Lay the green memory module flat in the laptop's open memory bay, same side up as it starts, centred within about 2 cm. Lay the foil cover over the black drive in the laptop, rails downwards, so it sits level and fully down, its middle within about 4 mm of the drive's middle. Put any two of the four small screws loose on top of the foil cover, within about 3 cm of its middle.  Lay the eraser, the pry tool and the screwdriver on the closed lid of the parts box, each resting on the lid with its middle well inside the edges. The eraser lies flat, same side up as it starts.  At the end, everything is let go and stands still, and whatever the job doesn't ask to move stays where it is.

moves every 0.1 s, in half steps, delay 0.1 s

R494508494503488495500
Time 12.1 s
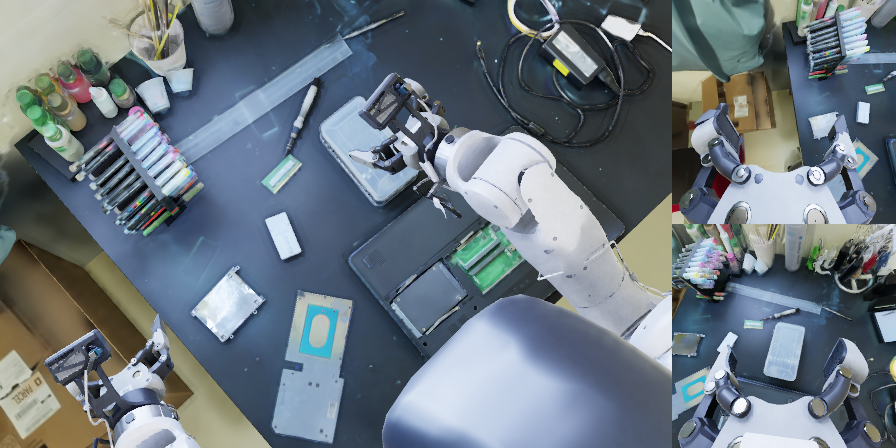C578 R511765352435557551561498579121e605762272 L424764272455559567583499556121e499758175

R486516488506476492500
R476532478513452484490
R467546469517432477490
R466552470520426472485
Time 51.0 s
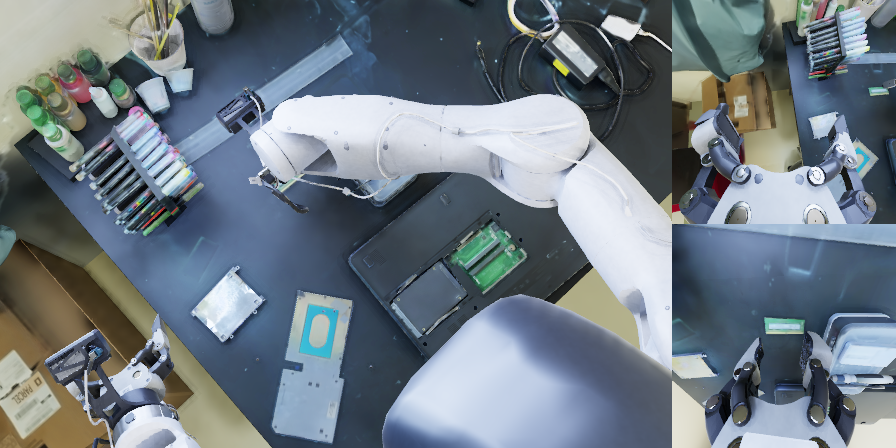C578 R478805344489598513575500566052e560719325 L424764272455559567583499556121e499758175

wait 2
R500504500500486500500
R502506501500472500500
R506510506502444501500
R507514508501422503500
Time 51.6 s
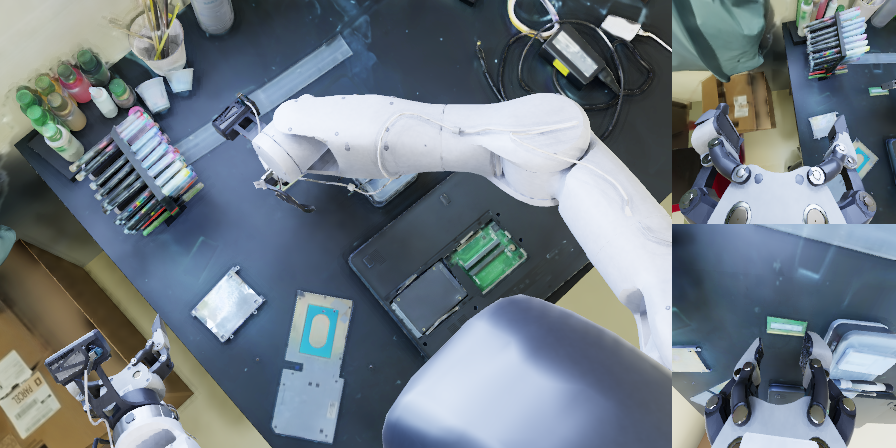C578 R478805343486598511563500578052e561718325 L424764272455559567583499556121e499758175

R513518509501416503500
R513518514502416501500
R513516514504416502500
R509514512503416504500e494506494
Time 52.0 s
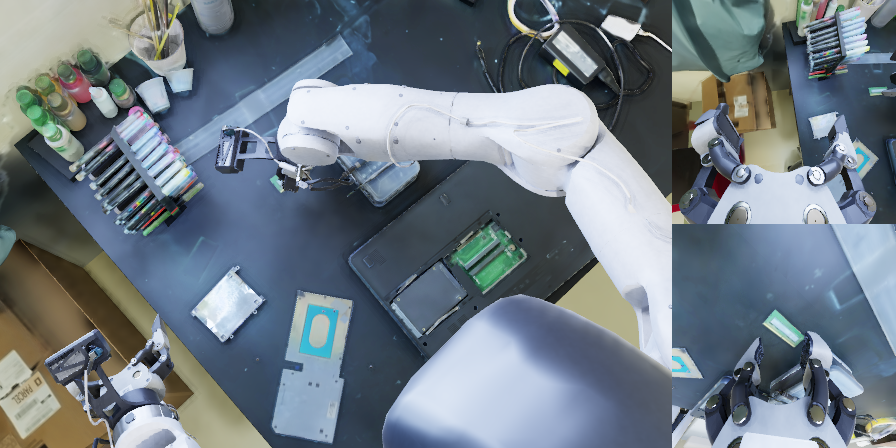C578 R479809344480598499496500600052e562717327 L424764272455559567583499556121e499758175

R507516508501416503500e483508489
R506520506498418504500
R505516503499438502500
R505508507501460498500
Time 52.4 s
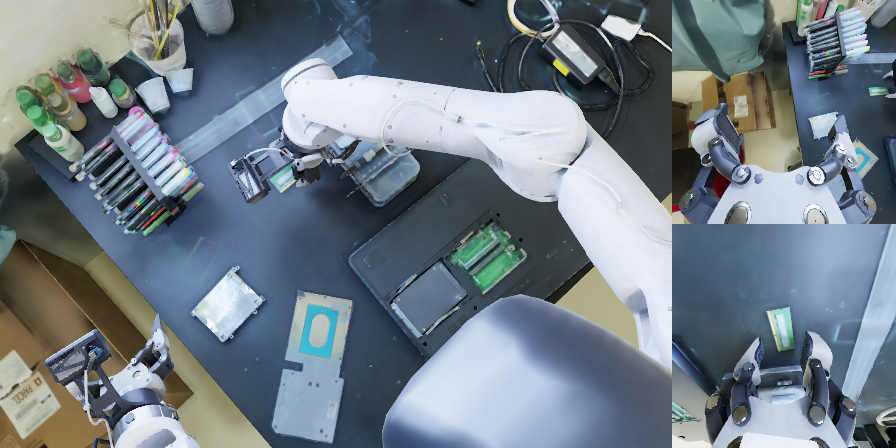C578 R480812345481597488446500584052e559717325 L424764272455559567583499556121e499758175

R501504503500482500500
hold
hold
hold
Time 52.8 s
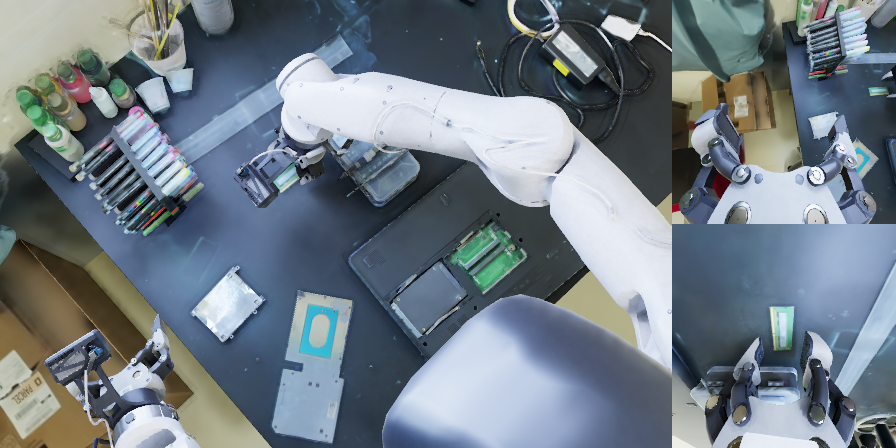C578 R481812345482597486436500577052e556717324 L424764272455559567583499556121e499758175

R500506500500500500493
R500512500500498500493
R501516498500498500492
R501518494
R500514496
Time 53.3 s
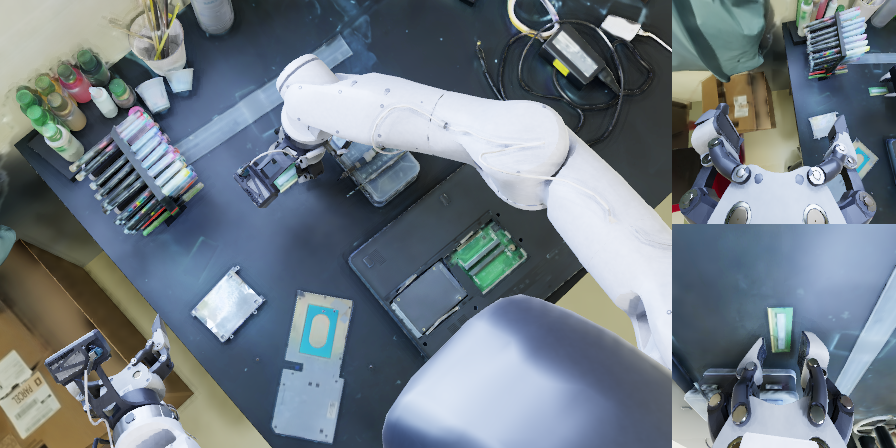C578 R480814345482597486435499576044e555717323 L424764272455559567583499556121e499758175

R502510496
R502508496
R502508496e490494497
R502508496e488492496
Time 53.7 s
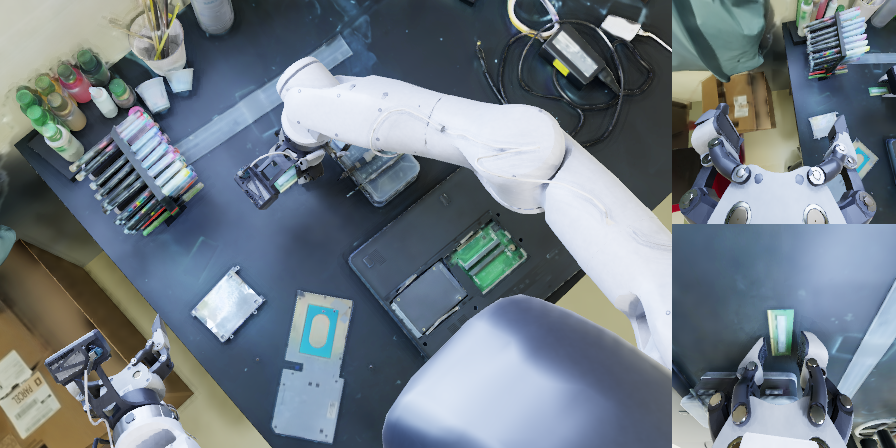C578 R480816345482597486436499577042e554718322 L424764272455559567583499556121e499758175

R500500500500500500500
hold
hold
hold
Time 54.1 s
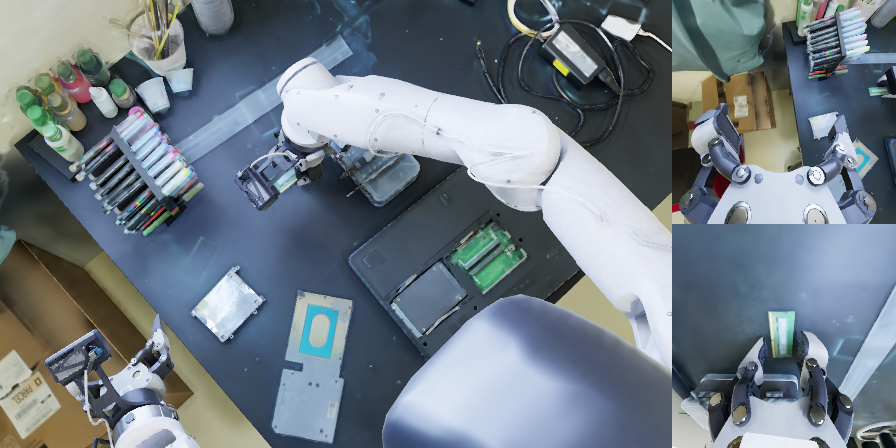C578 R480816345481597485436499577042e553717322 L424764272455559567583499556121e499758175

R500500500500500500471
R500500500500500500471
R500500500500500500481
R500500500500500500487
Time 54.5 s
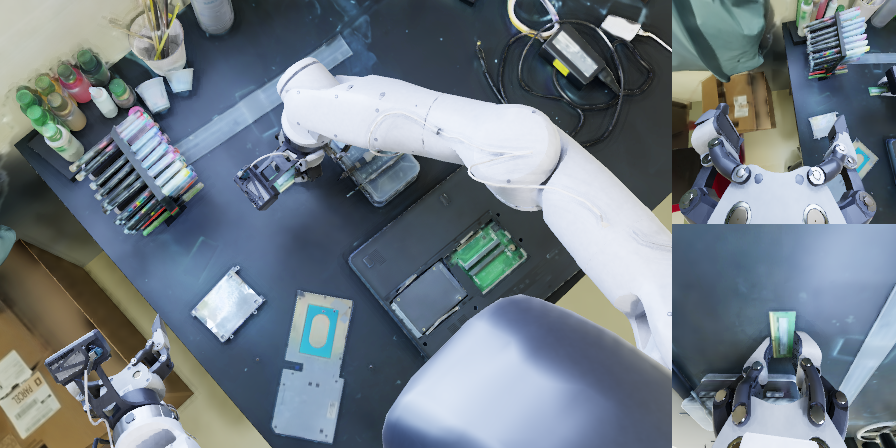C578 R480816345481597485436499577026e554717322 L424764272455559567583499556121e499758175

R500500500500500500487
R500500500500500500487
R503480499
R505460498
R520438493
R534430487
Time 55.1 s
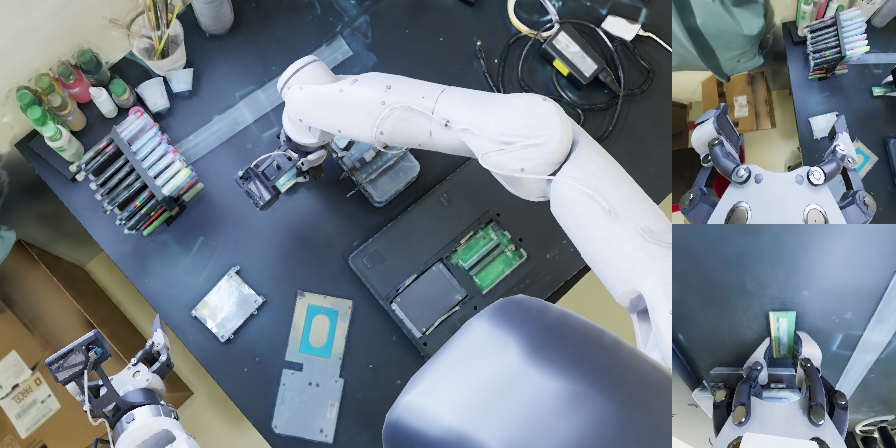C578 R481811344482597485436500577026e557714325 L424764272455559567583499556121e499758175

R526454494
R508480502
R498496499
R496498498
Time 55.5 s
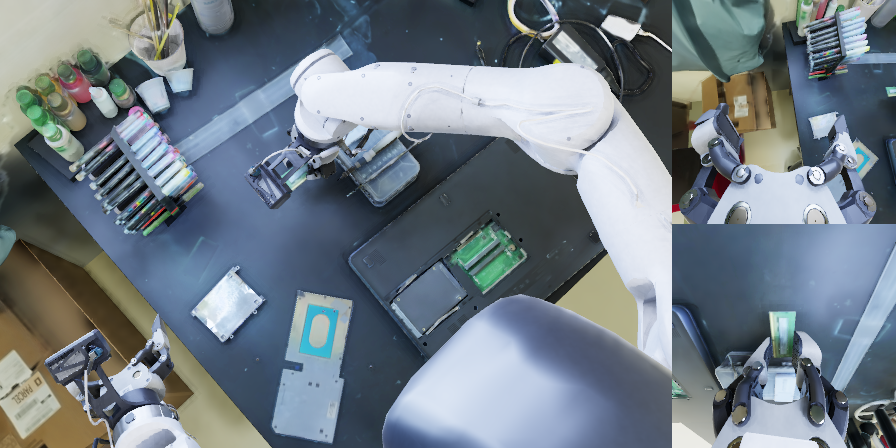C578 R486804342482597485436500577026e566708331 L424764272455559567583499556121e499758175

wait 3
R501476498
R505454498
R533444490
R560446478
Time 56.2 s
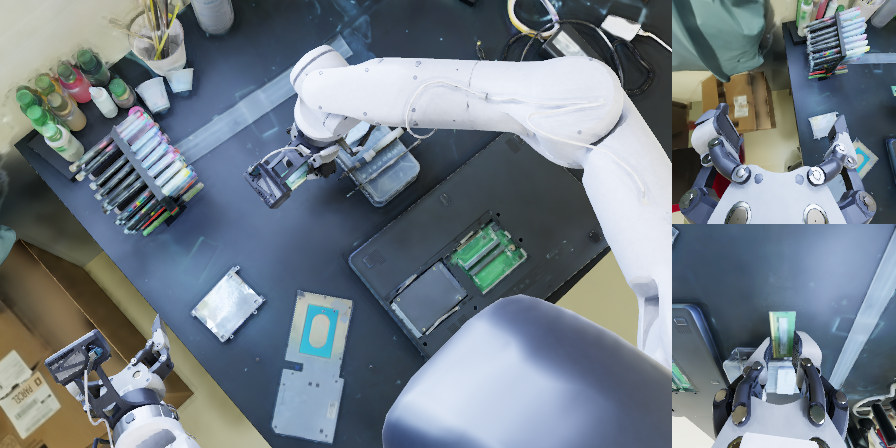C578 R487799341482597485436500577026e569706333 L424764272455559567583499556121e499758175

R598476462
R623502453501498498490
R639522448
R636524446
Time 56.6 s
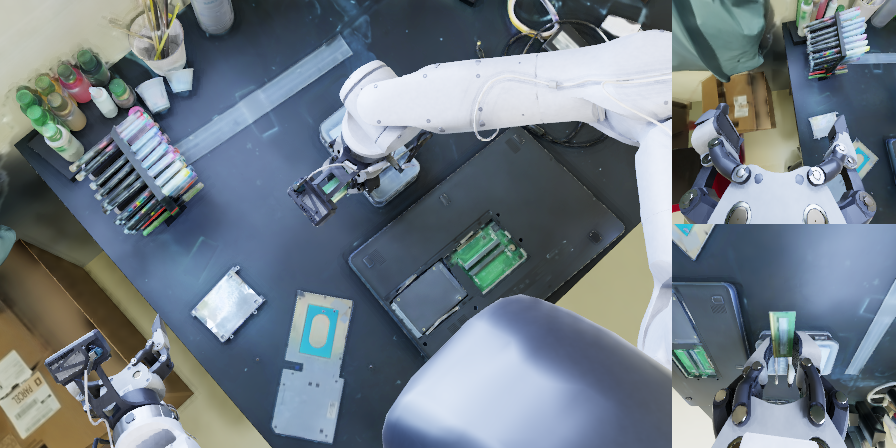C578 R508795332482597486435499576026e592702337 L424764272455559567583499556121e499758175

R637526444e629514483
R639528441e627516471
R636528441
R634526440
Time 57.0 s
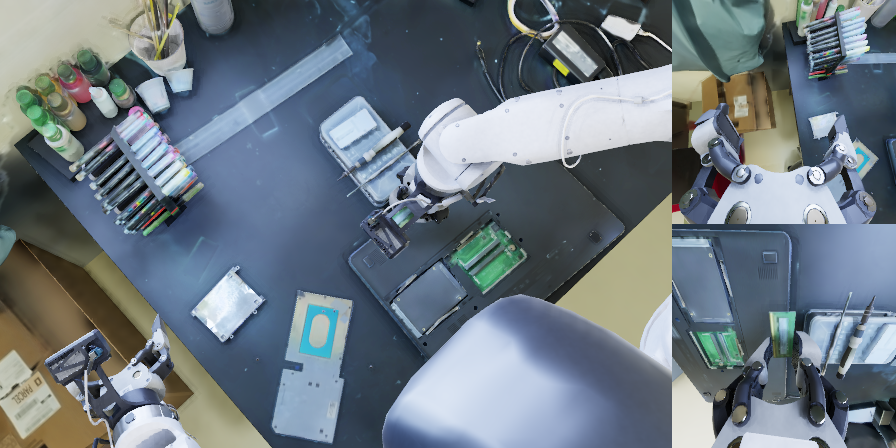C578 R531799323482597487435498576026e613703334 L424764272455559567583499556121e499758175

R637530440497500496490
R634532440
R600538454
R568544466
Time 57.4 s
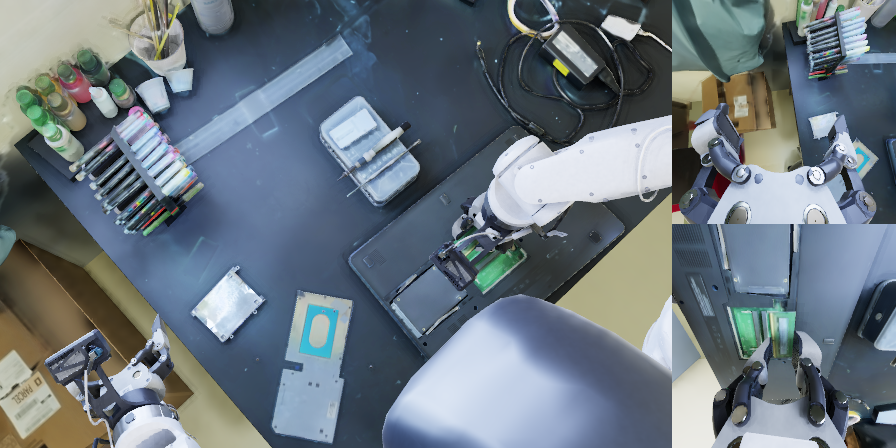C578 R555805313482597486434498575026e631701325 L424764272455559567583499556121e499758175

R532540483
R516534491
R504518497500500500514
R505508496500498500513
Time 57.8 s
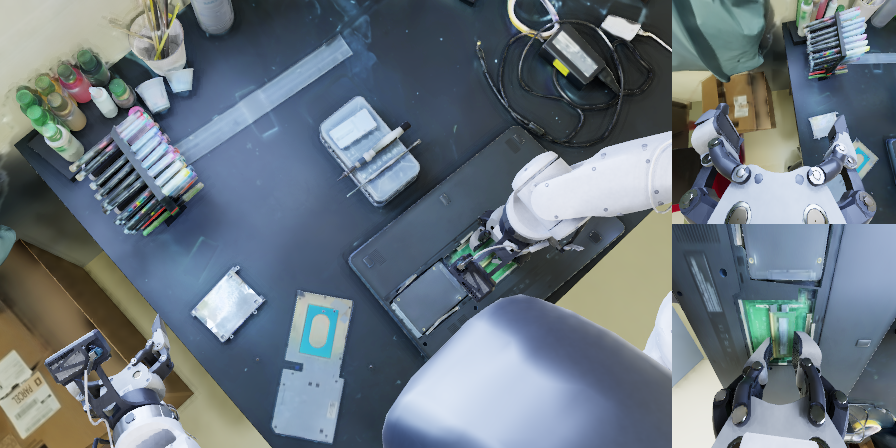C578 R560812310482597486435499576028e634701324 L424764272455559567583499556121e499758175

R505502496498500499510
R505502496
R504502497
R503502499
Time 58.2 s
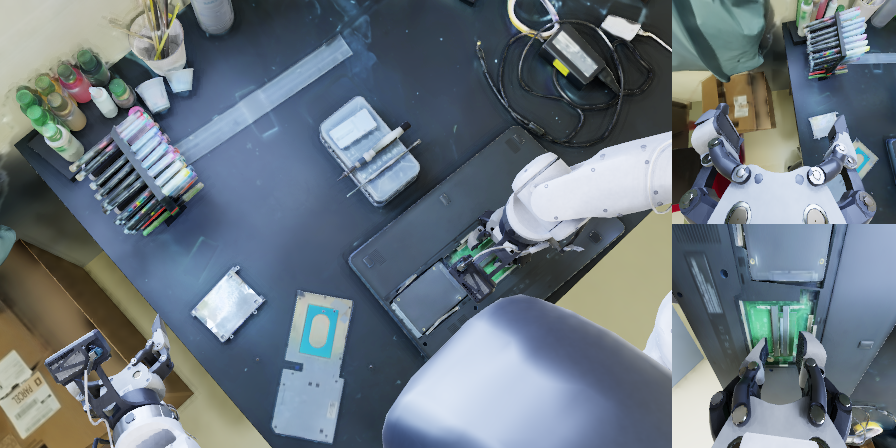C578 R561812310482597486435499576038e633701324 L424764272455559567583499556121e499758175

R504502497
R504502497
hold
hold
hold
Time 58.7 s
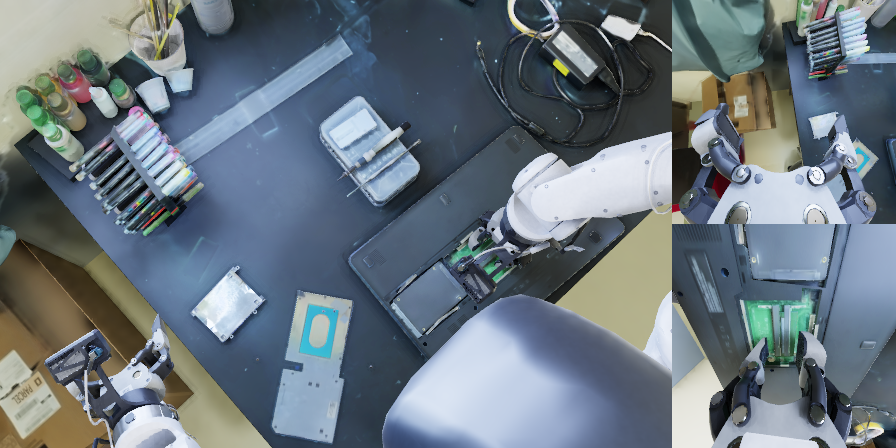C578 R561812310483597485435500576038e633701324 L424764272455559567583499556121e499758175

R494482499
R489466499
R445460493504498502505
R410466486504496500505
R371476474504492500511
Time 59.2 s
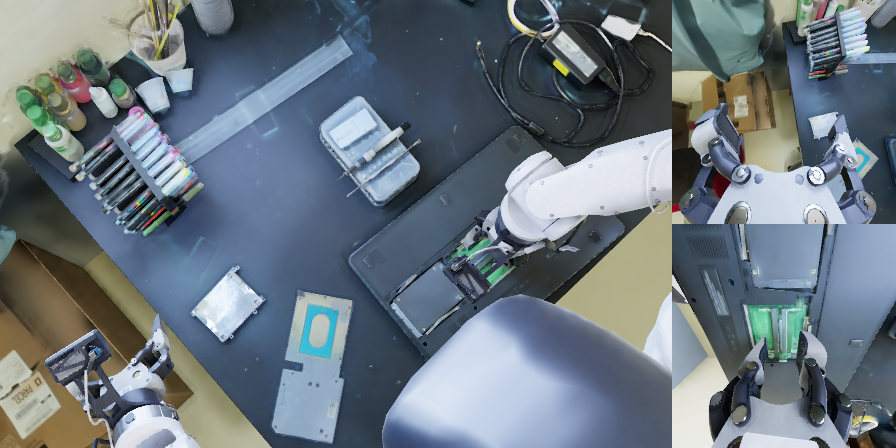C578 R556807309485598486435501576041e630702325 L424764272455559567583499556121e499758175

R359488472504492500508
R351496470504490500512
R351498470504490500508e357550521
R351498470504492500512e359550504
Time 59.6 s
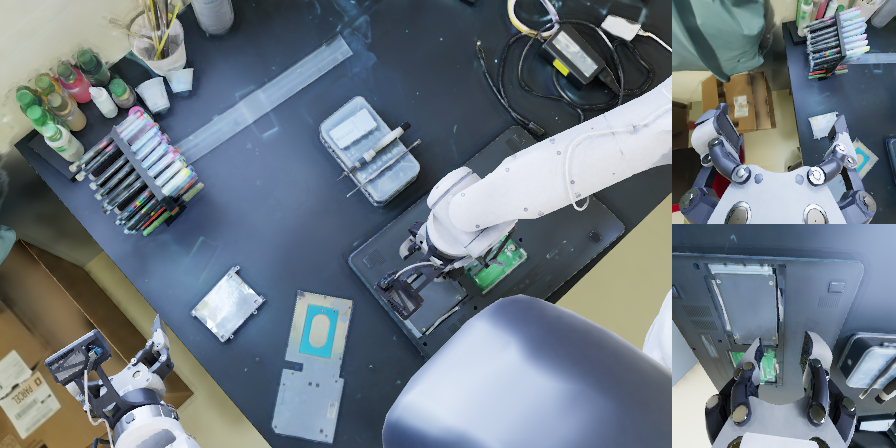C578 R527806304488599489431500573056e602710334 L424764272455559567583499556121e499758175

R354500463500494500508
R354500463501494498511
R355500465503494499508
R353498464504494500512
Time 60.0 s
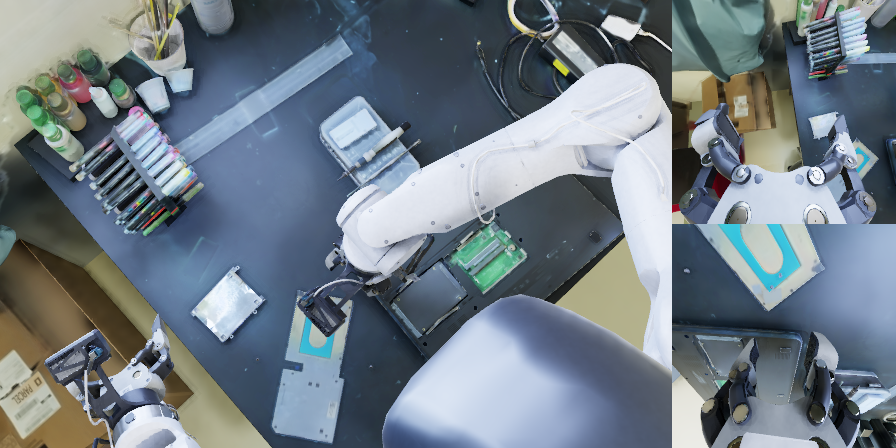C578 R499807298490599489429500571069e575716330 L424764272455559567583499556121e499758175

R355498465503494499508
R354496463503494499512e371520419
R355496465504494497508e373516402
R365504459501496498511
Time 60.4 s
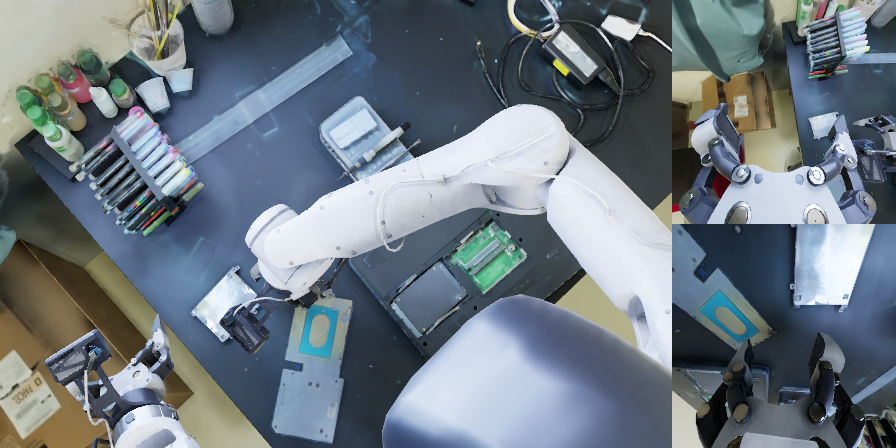C578 R472807293492599492426500568083e550719316 L424764272455559567583499556121e499758175

R373508461503496499507
R419520473503498499505
R463528480
R492524494
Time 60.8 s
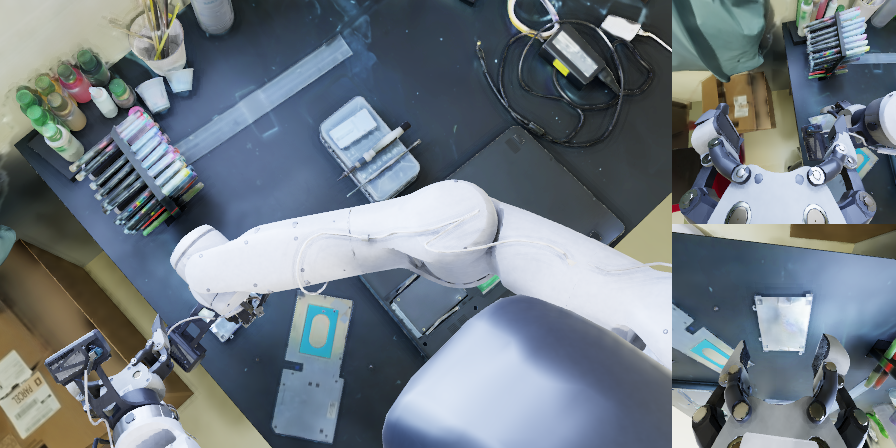C578 R455810288493599493425500567090e534720299 L424764272455559567583499556121e499758175

R497508496
hold
hold
hold
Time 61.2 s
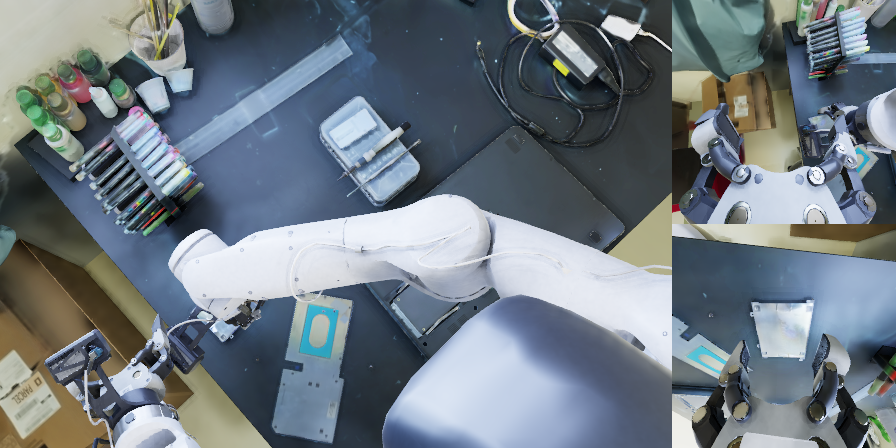C578 R455812288493600493426500567090e532720295 L424764272455559567583499556121e499758175

R498508499
R496514498
R499518497
R499518497
R501510498500498500473
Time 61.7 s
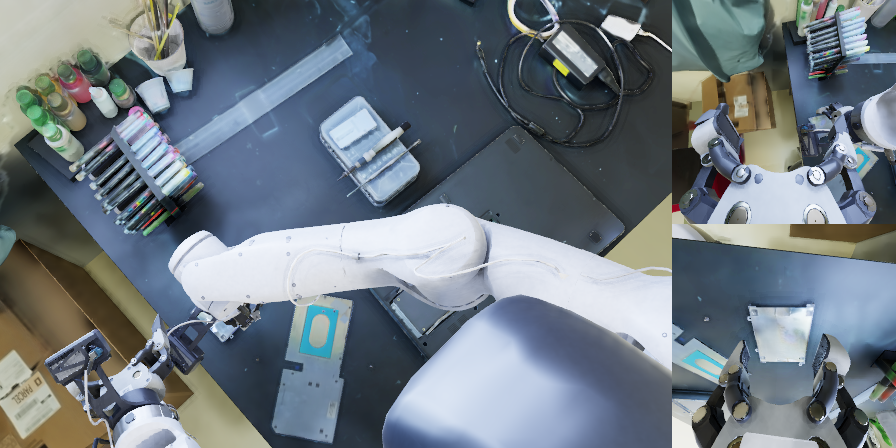C578 R454815288493599493425500567090e531721293 L424764272455559567583499556121e499758175

R501504498500500500473
R500500500500500500482
R500500500500500500494
R500500500500500500494
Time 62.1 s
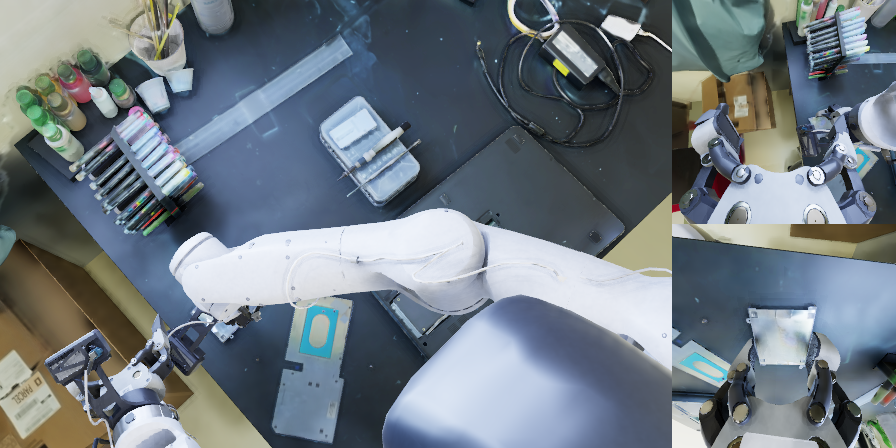C578 R454815288493599493425500566069e532721293 L424764272455559567583499556121e499758175

R500500500500500500494
R506476501500500500504
R513450500
R521436507
R529436509
R520462509
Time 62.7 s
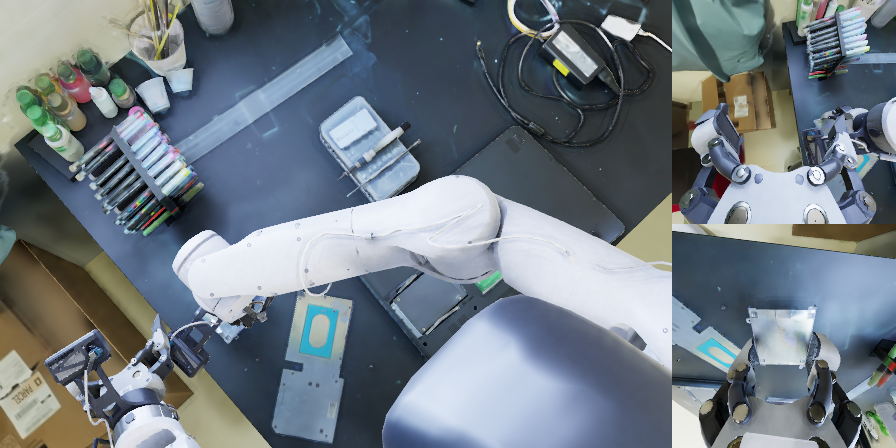C578 R458807287494600493425500566069e535719302 L424764272455559567583499556121e499758175

R505484507
R501496503
R499496502
R499496502
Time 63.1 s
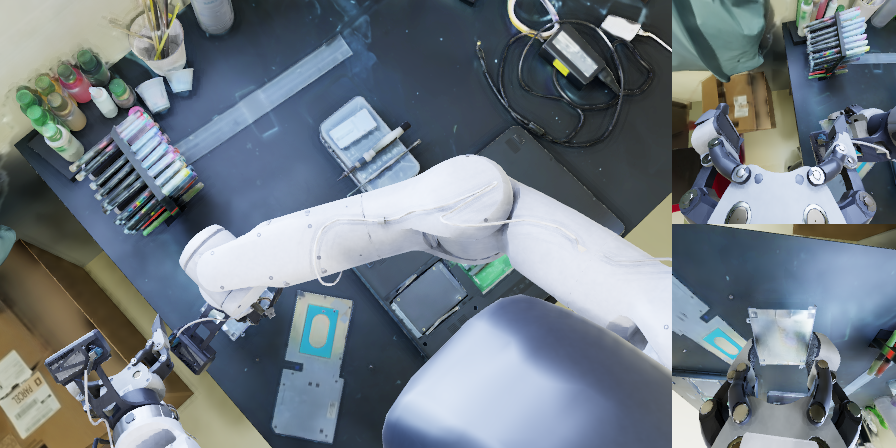C578 R460804288493600493425500566069e538718307 L424764272455559567583499556121e499758175

hold
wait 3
R522500501
R545500501500502500500
R592502506500504500500
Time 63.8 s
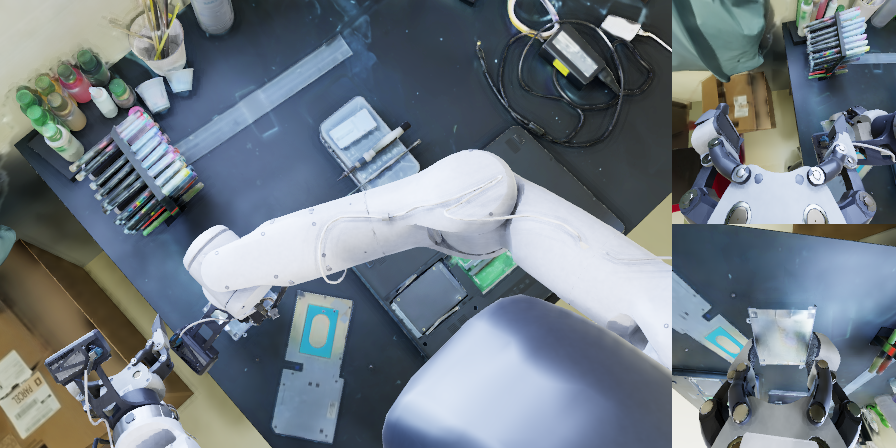C578 R464803288493599493426499567069e544719312 L424764272455559567583499556121e499758175

R628504507498506499500
R649508510498506499500
R651508511499506497500
R652506509499504497500
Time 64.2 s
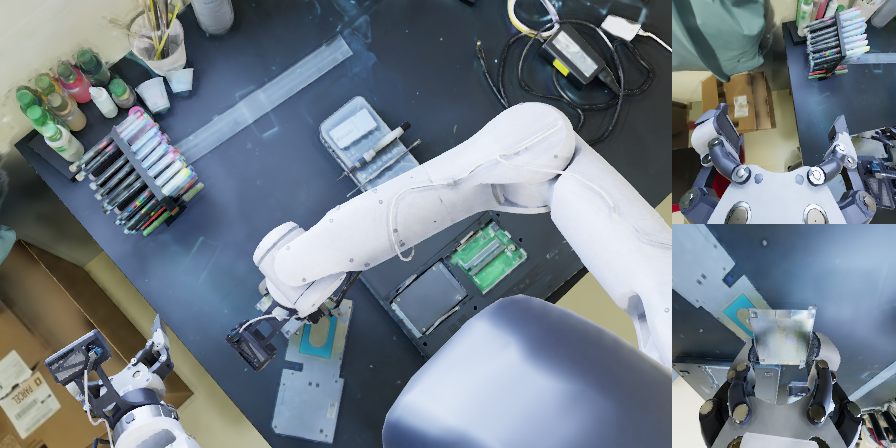C578 R489803289492599493429499570069e563719325 L424764272455559567583499556121e499758175

R650506508501506498500
R651506506498506499500
R652506505498506499500
R644510507499508497500
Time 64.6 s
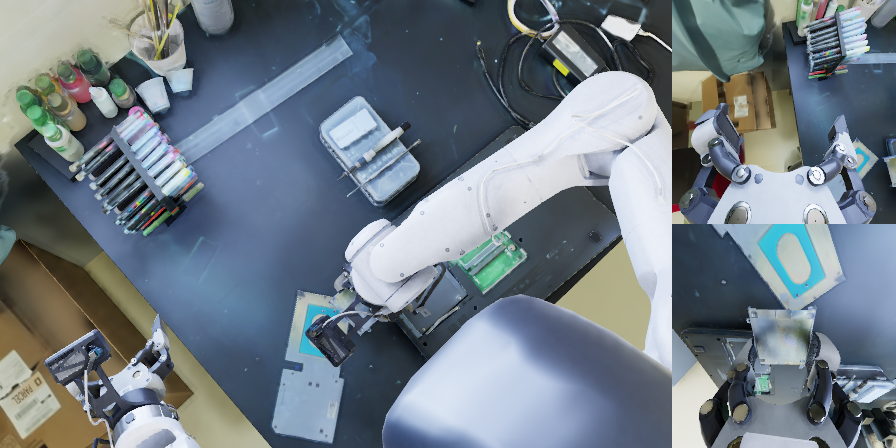C578 R514803290491599494431499573069e584718332 L424764272455559567583499556121e499758175

R637514503499506497500
R589526500
R547536498
R515526497
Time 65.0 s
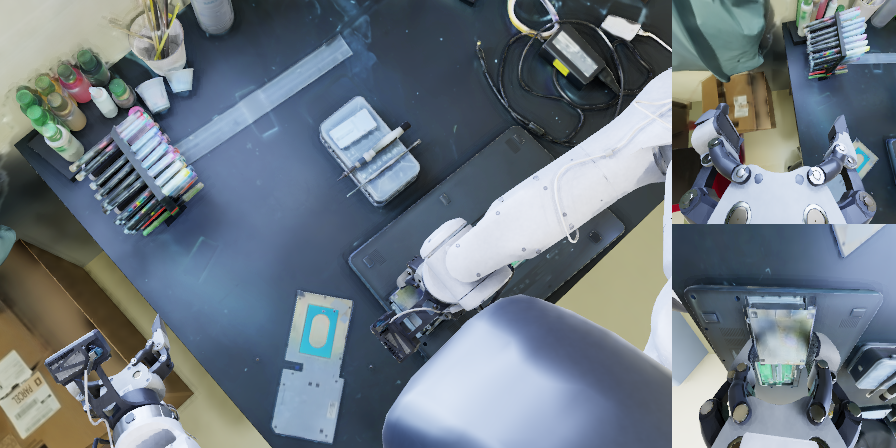C578 R535807291491599494434499575069e603716333 L424764272455559567583499556121e499758175

R510512499
R504504497
R503504499
R503504499
R503504499
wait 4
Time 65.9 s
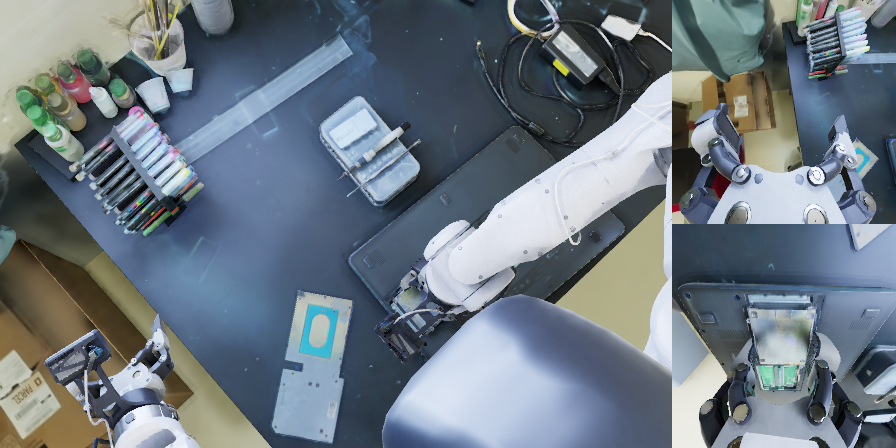C578 R536809291492599494434499575069e604716332 L424764272455559567583499556121e499758175

R499504497
R499510497
R497512496
R498512499
R498508499
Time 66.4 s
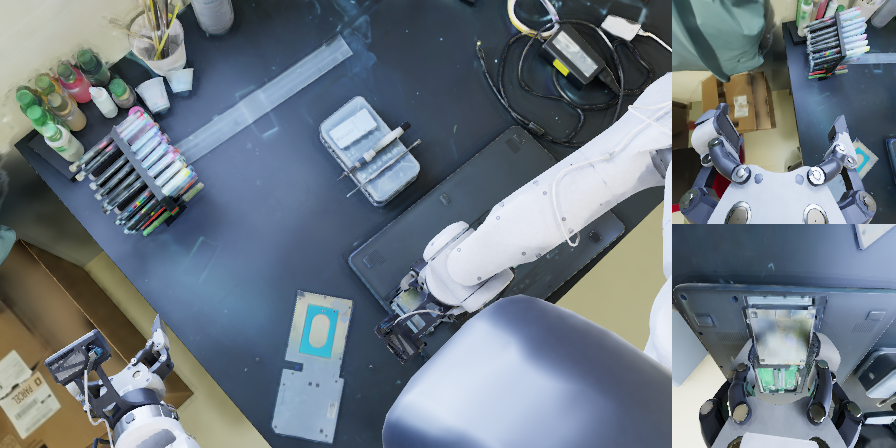C578 R536810291492599494434499575069e604717332 L424764272455559567583499556121e499758175

hold
R500500500
hold
R500498500
R500496500
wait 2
R500496500500500500514
R500496500500500500511
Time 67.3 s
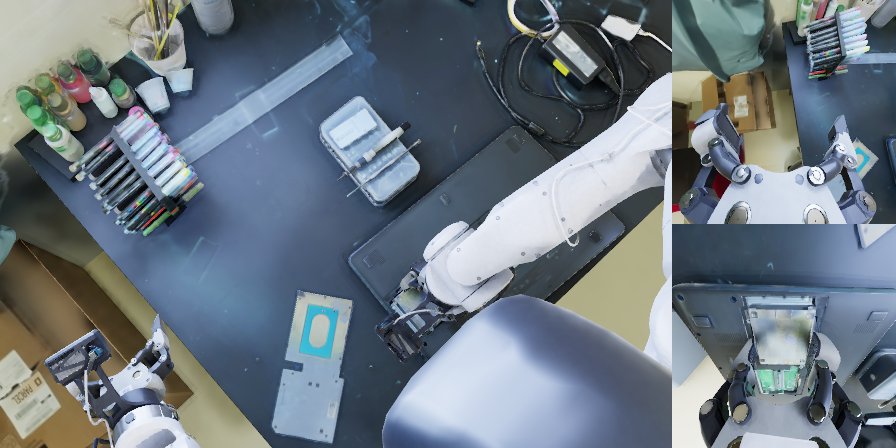C578 R536811291492599494434499575071e603717332 L424764272455559567583499556121e499758175

R497498501500500500508
hold
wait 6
R497484496
R495466493
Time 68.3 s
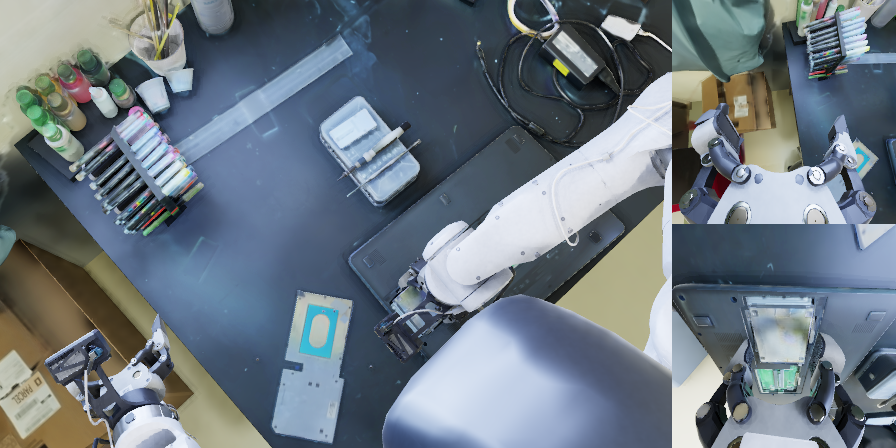C578 R536810291493600494434500575080e601717332 L424764272455559567583499556121e499758175

R469466465503500499486
R447476442504500497486
R424494409505498496462
R416508398506500494470
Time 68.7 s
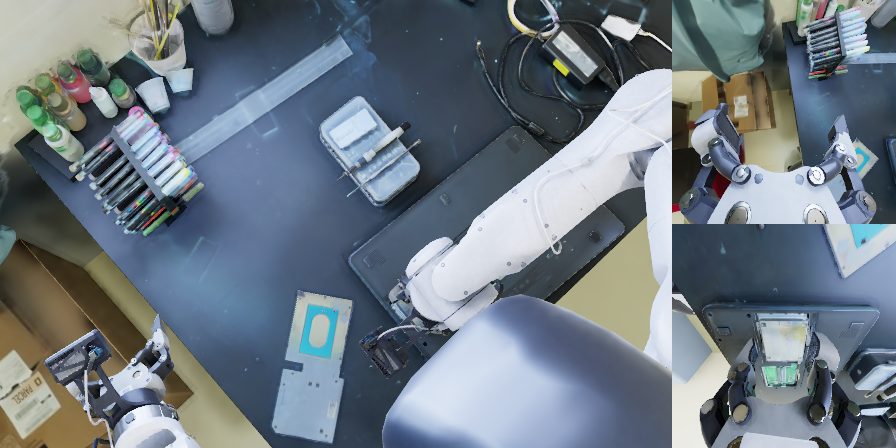C578 R528805283495600498435499576057e589721331 L424764272455559567583499556121e499758175

R417520392504498493460
R422526399504498493475e359528440
R454532434502498496485e405506461
R477534472
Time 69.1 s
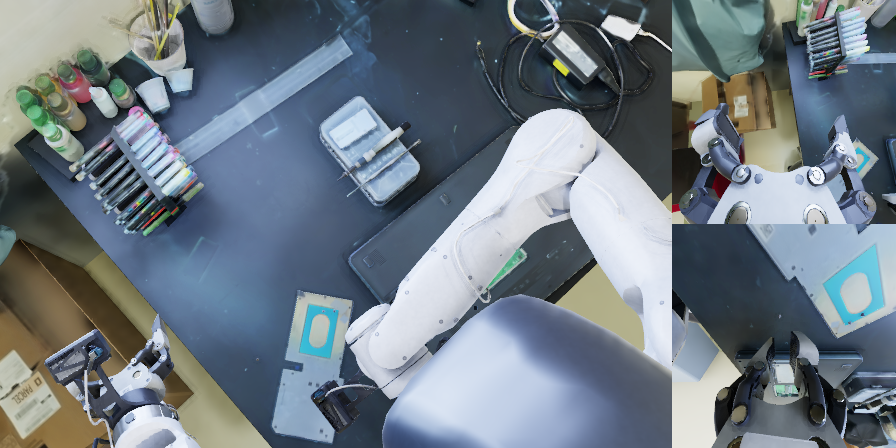C578 R515809266500600500436500576018e567728324 L424764272455559567583499556121e499758175

R497524496
R502510496
R502504496
R501502498
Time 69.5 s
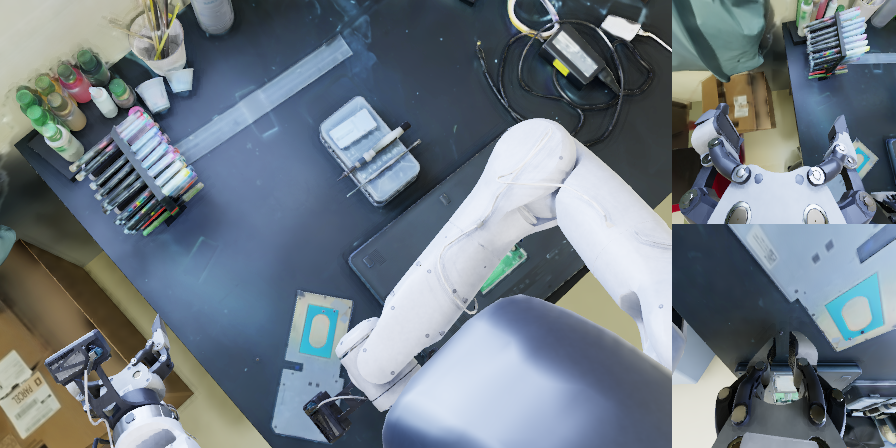C578 R513812264500600501435499576017e562728321 L424764272455559567583499556121e499758175

R502502496
R502502496
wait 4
R500508500
R500516500
R502520501500500500494
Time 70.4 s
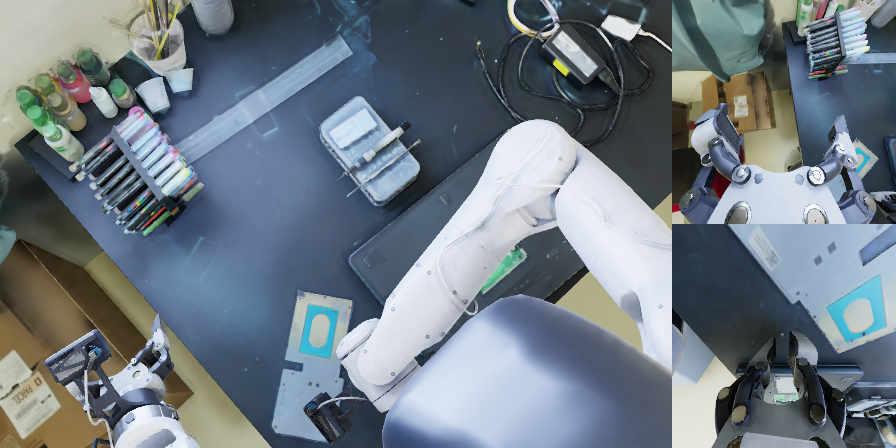C578 R513813264499600501435499576017e562728321 L424764272455559567583499556121e499758175

R502518501500500500494e481484501
R502510501501500498486e481482501
R496502507503498499488
R497502505
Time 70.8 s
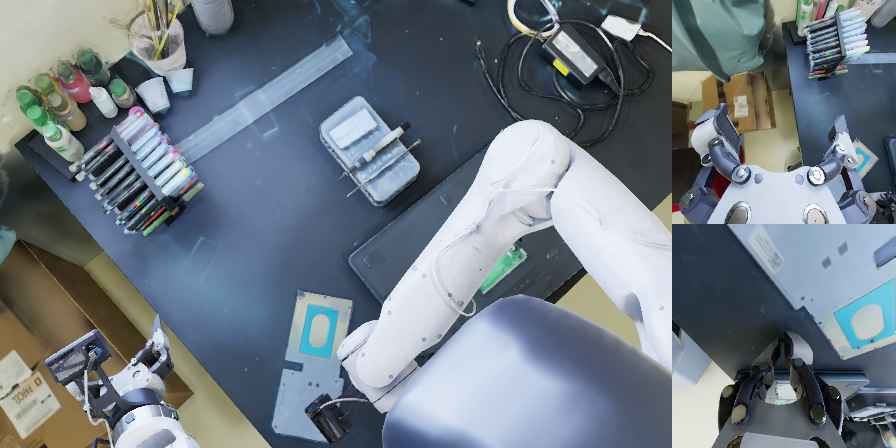C578 R513816263500600500435500576003e560727321 L424764272455559567583499556121e499758175

R499502506
R500500504
R500500504
R503476511
R508450515
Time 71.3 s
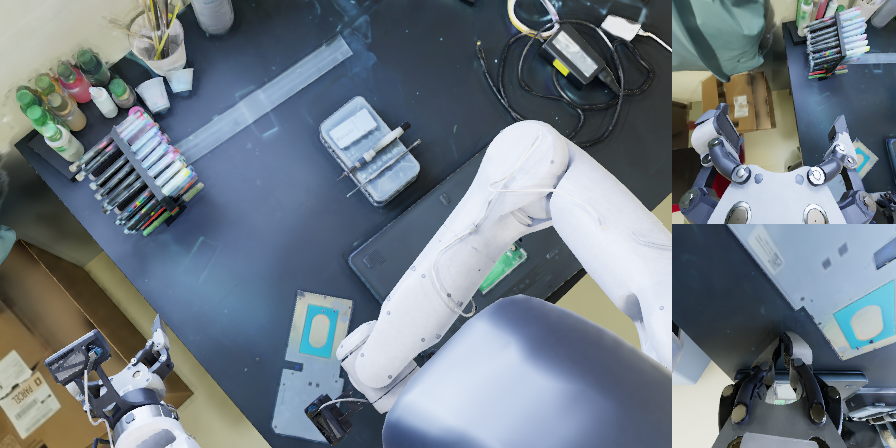C578 R513816264500600500434500575003e561726321 L424764272455559567583499556121e499758175

R513436523
R516438529e512440536
R511462522e505454525
R500484513
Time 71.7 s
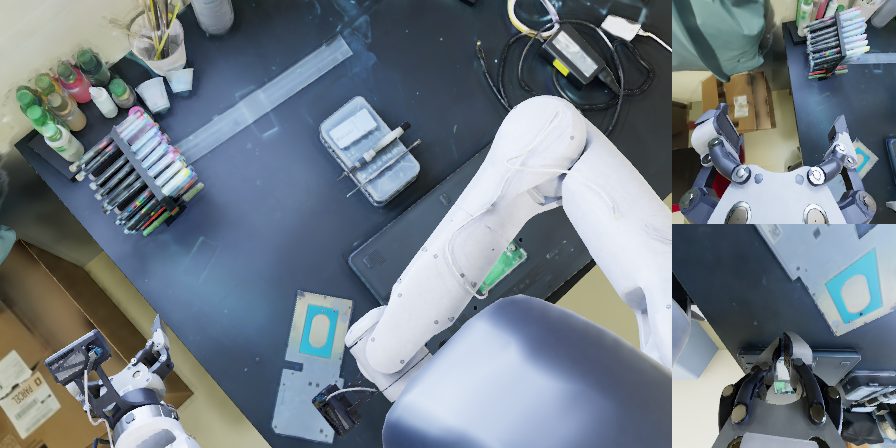C578 R516805268500600500435500576003e563719326 L424764272455559567583499556121e499758175

hold
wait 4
R510498515
R521498529
R546498563
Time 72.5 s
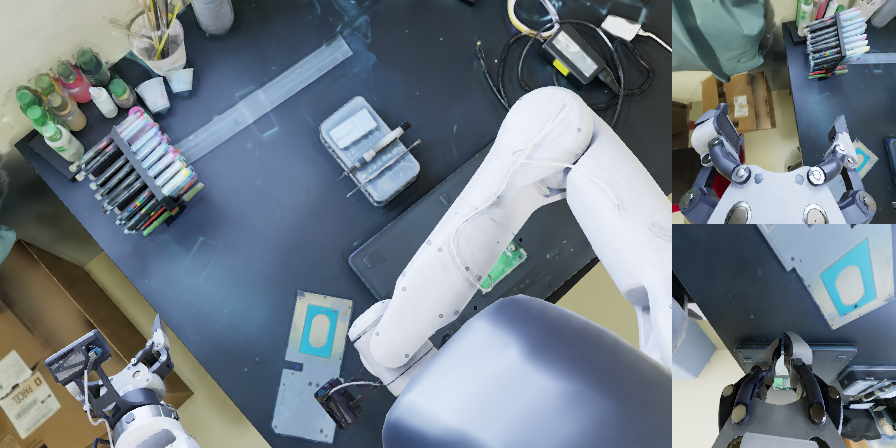C578 R518804270500600501434500575003e565716328 L424764272455559567583499556121e499758175

R564498589e590454544
R572500602e605450541
R570502601
R551518570
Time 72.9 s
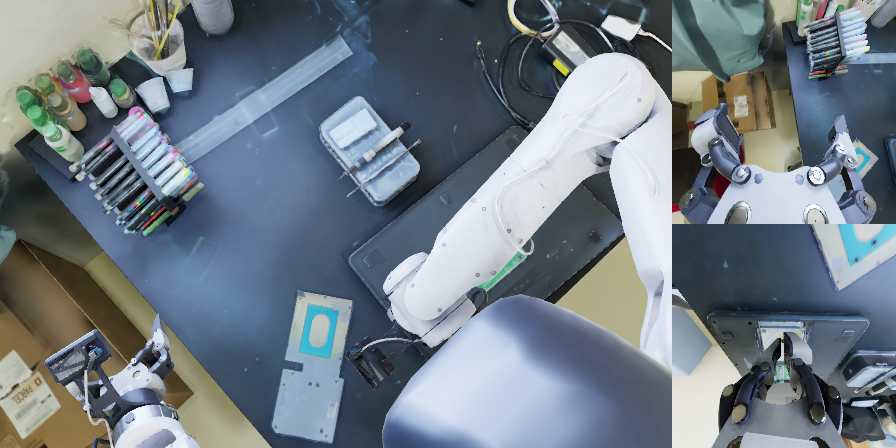C578 R531804288500600500433500575003e582709335 L424764272455559567583499556121e499758175

R530530541
R512532516
R507530504
R503518499
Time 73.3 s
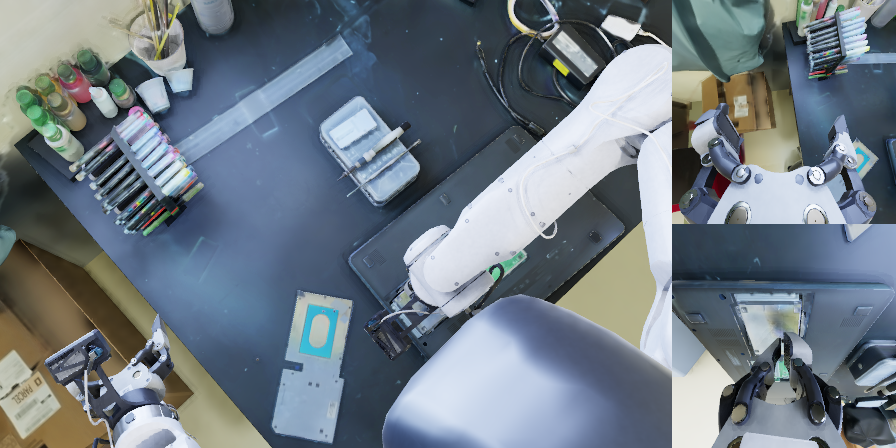C578 R534809294500600501435499576003e589708336 L424764272455559567583499556121e499758175

R502508496
R499502497500500500514
R499502497500500500512
R501500498498500499509
